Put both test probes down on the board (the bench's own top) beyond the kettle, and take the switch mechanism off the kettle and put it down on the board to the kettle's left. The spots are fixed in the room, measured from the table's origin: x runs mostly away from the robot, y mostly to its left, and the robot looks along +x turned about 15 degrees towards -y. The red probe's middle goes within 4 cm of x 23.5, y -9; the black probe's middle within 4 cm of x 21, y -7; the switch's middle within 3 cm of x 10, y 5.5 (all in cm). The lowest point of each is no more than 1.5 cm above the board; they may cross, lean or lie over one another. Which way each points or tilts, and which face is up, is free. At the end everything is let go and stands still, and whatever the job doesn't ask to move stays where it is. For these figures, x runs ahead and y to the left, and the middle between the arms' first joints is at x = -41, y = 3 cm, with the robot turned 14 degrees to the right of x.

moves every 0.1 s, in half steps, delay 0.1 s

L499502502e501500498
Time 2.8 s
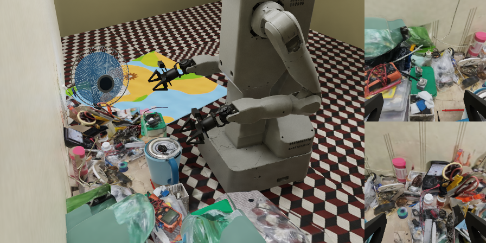C534 R460757713412536469467498594090e612746760 L503760598412538471469500595089e651746654

R497490501 L492506510e499502491
R497490501 L484510520502504501500e500502483
R497492501 L478516532505508504500e500504472
R498496499 L474524535505506504500e499504461
L472530543504506501500e498504452
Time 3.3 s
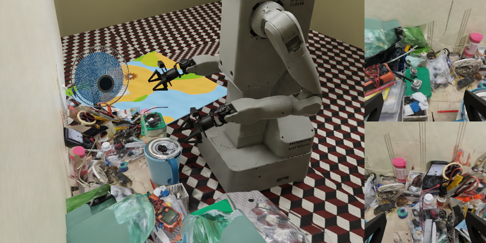C534 R460757713412536469467498594090e612746760 L500762603411537473470498595089e652746651

L471536549504508499500e496504445
L476542549506508500500e497502439
L482552551505508498500e498500435
L490562552506506496500e497498431
L499568551505506493500e498496429
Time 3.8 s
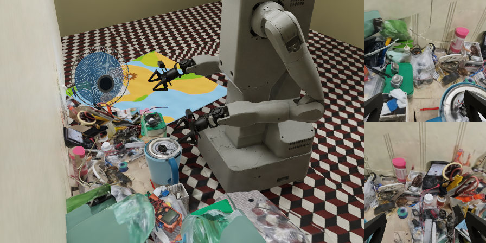C534 R460757713412536469467498594090e612746760 L495774618410539481476491597089e652746637

L508576543503506491500e497494427
L519580535502504488500e497490427
L530586528503502486500e497488427
L539588521501500485500e497486427
L547590511497500484500e496484428
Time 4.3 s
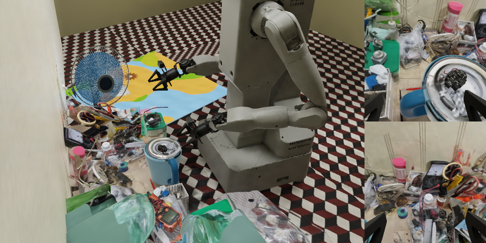C534 R460757713412536469467498594090e612746760 L501794630414548484476489597089e652743620

L553588500495498483500e495482432
L557582489495496483500e495482437
L557576484495498483500e495482443
L554568479495498485500e495482449
L549558475495496485500e495484456
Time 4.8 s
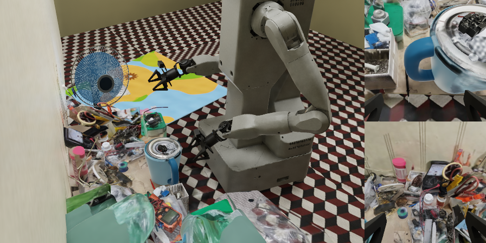C534 R460757713412536469467498594090e612746760 L515813631421559481473495596089e652740607

L542546477496496488500e496486464
L528530481496498492500e496490475
L516518485e497494484
L505508491e498498493
L499504497
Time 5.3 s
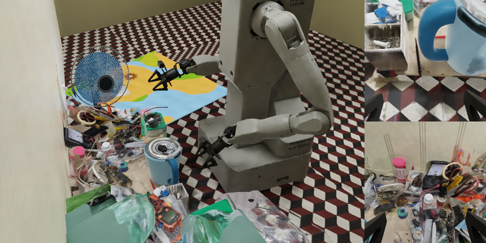C534 R460757713412536469467498594090e612746760 L523821627426564478471499596089e652737601

hold
hold
hold
L486528493496496499460
L474554489494494500460
L468562488494492500460
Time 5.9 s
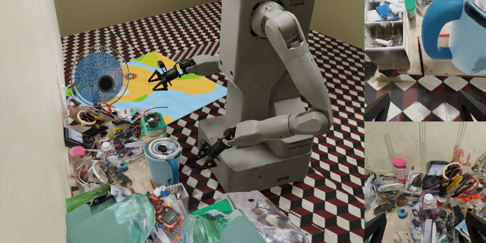C534 R460757713412536469467498594090e612746760 L523825625427564476470502595064e650738601

L463558495496494501474
L463560491495494502489
L463556491495494502500
L465560490494492500500
L464560493494494500500
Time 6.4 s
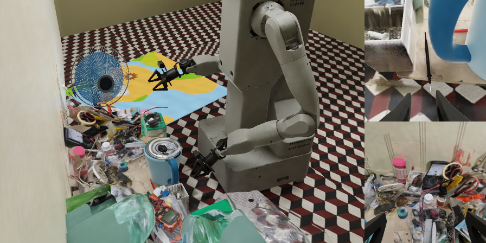C534 R460757713412536469467498594090e612746760 L515842621429562467463507593028e639746611

L465554496494494500500
L475530499
L479524499497498501500
L482526498497498501500
L484530492496496499500
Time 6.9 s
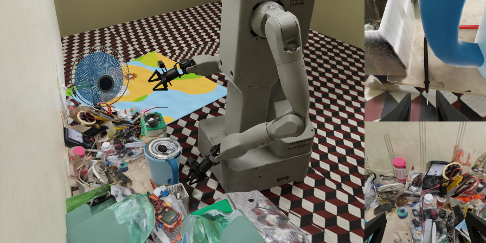C534 R460757713412536469467498594090e612746760 L510851621430561462460510591028e630751617

L483522494
L483514500
L485512499499498502500
L488510498
L490512498498498499500
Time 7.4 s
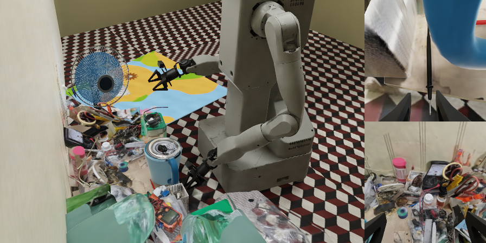C534 R460757713412536469467498594090e612746760 L507857618431560459458512590028e624753620

L490512498
L487510500
L491504501
L495500502
hold
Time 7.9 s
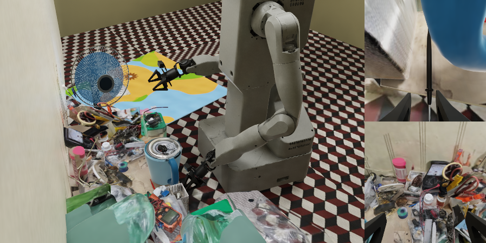C534 R460757713412536469467498594090e612746760 L506859618432560458457513589028e621753622

hold
L485512499497500503500
L476520496496502505500
L471522498498502506500
L476514496
L481510495
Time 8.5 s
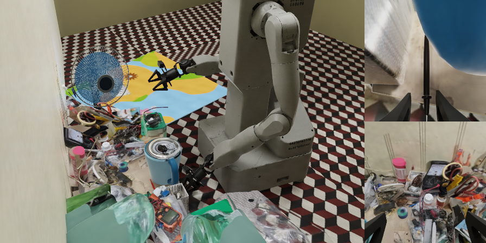C534 R460757713412536469467498594090e612746760 L501863617430557458457513590028e616754624

L488510498
L495510496
L496506499501498498495
L498502499500498500495
L498500499500500500492
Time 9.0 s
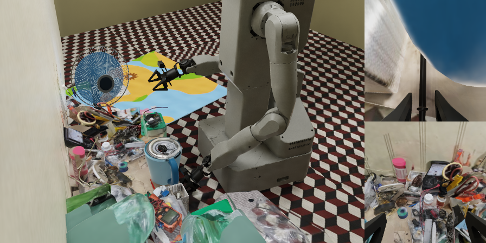C534 R460757713412536469467498594090e612746760 L499864617429557458457513590023e612755626

L501500498500500500492
L501500496498500499492
L501500498498500499493
L501500498500500500494
L501500498500500500495
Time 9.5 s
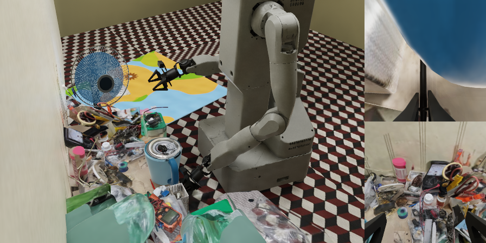C534 R460757713412536469467498594090e612746760 L499864617429557458457513590010e612755626

L501500498500500500495
L500500500500500500495
L500500500500500500506
L508492503
L516482508
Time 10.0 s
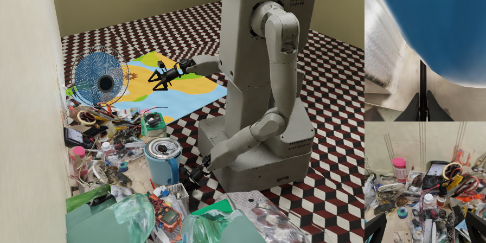C534 R460757713412536469467498594090e612746760 L499864617430557458457513589009e612755626

L512484509
L516502504
L513508500
L509504499
L506502500
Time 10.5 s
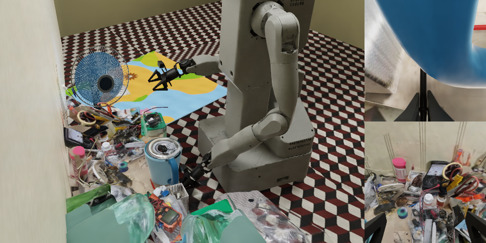C534 R460757713412536469467498594090e612746760 L500861618429557458457512589009e615755625

L506504500
L506504500
hold
hold
hold
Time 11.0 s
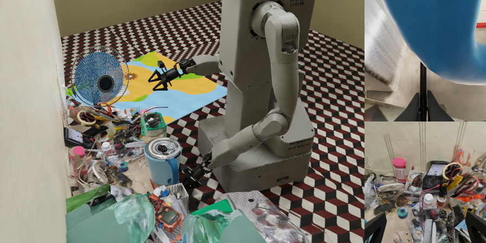C534 R460757713412536469467498594090e612746760 L500862618429557458457513589009e616754624

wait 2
L516470497503504492500
L521460495506506489500
L535440487506510489500
L533458484504508489500
L521434478506512489500
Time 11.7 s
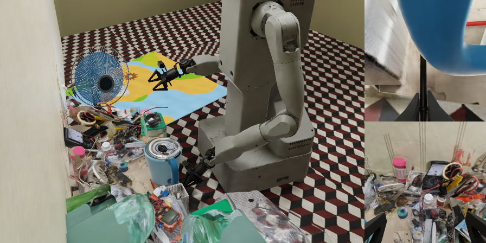C534 R460757713412536469467498594090e612746760 L506852618431564465465513593009e625751615

L509454480503508491500
L495420485506514494500
L488418470507524488500
L470400466509534488500
L459420444502534490500
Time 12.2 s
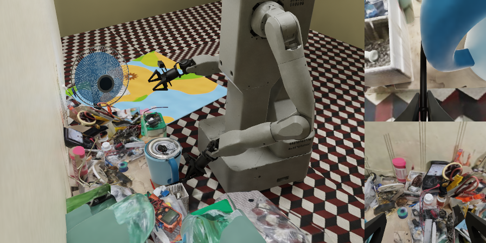C534 R460757713412536469467498594090e612746760 L507839617435574480481509598009e632745601

L445434448501534492500
L438452460502534490500
L436464477504534489500
L431476484504534489500
L427482478502534490500
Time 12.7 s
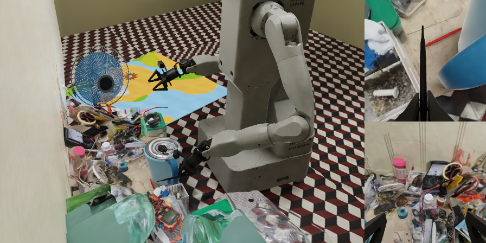C534 R460757713412536469467498594090e612746760 L497828610442581504514505599009e623736582

L431492479500530489500
L447492483498518493500
L443494486498520493500
L442506500500530489500
L432512505501536485500
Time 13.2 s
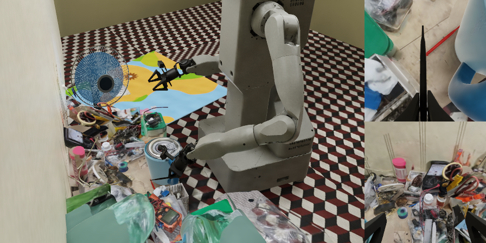C534 R460757713412536469467498594090e612746760 L487829608453587517537502593009e606733576

L412502502498536489500e380486501
L406502502498538489500e373484509
L406512506496540488500e365484521
L409522511497540486500e357484537
L410532514496540488500e352486555
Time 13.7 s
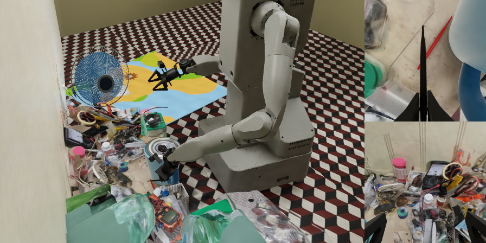C534 R460757713412536469467498594090e612746760 L474836610474592528565495576009e581731579

L406536513495540492500e354488572
L422522510495528496500e387492565
L432530518488522504500e415500569
L443544522483520511500
L463538527488514510500
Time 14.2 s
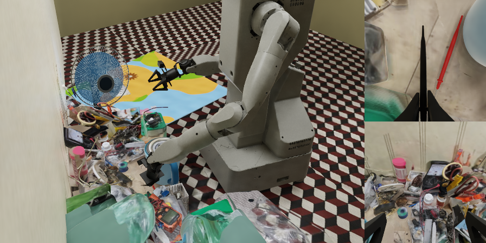C534 R460757713412536469467498594090e612746760 L459846611481595524581501559009e559730592

L482540532489508513500
L485542531487504519500
L501534515490500509500
L513538511496500501500
L508538507497500501500
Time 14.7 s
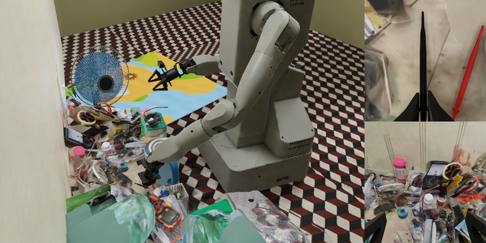C534 R460757713412536469467498594090e612746760 L455854617473594518582513555009e554733603

L506538502
L504522512
L503518516499502502500
L502518511
L504518506
